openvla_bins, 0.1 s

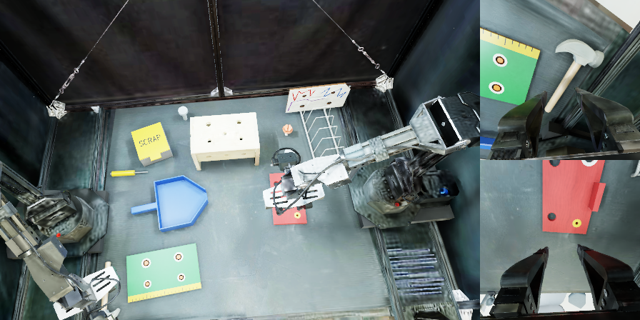R 139 136 905, 3 43 90, 99 -15 5, 40. L -364 348 865, 0 43 90, -82 52 -25, 39. Camera 983, -2 -42 -91

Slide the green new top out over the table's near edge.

128 128 128 128 128 128 175 129 125 128 128 122 116 173
